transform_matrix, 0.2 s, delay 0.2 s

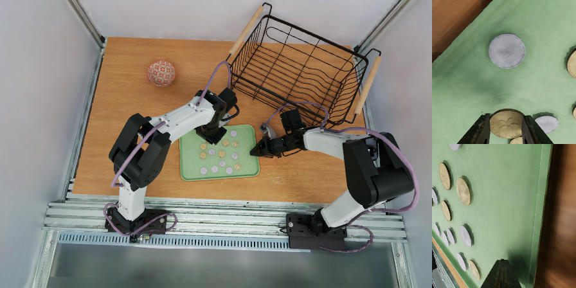R 250 -95 13, -9 74 -67, 7 -67 -74, 0. L 293 72 37, -5 4 -100, -58 -82 0, 24. Camera 16 48 823, 31 0 -95, 3 -100 1
right matrix: 0.993 0.068 -0.091 0.250 0.114 -0.667 0.737 -0.095 -0.011 -0.742 -0.670 0.013; gripper: 0.000
left matrix: 0.815 -0.577 -0.047 0.293 -0.576 -0.817 0.038 0.072 -0.061 -0.004 -0.998 0.037; gripper: 0.024

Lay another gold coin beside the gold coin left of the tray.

right matrix: 0.994 0.061 -0.087 0.249 0.104 -0.700 0.706 -0.101 -0.018 -0.711 -0.703 0.005
left matrix: 0.815 -0.580 -0.012 0.298 -0.580 -0.815 0.013 0.067 -0.018 -0.004 -1.000 0.059; gripper: 0.013
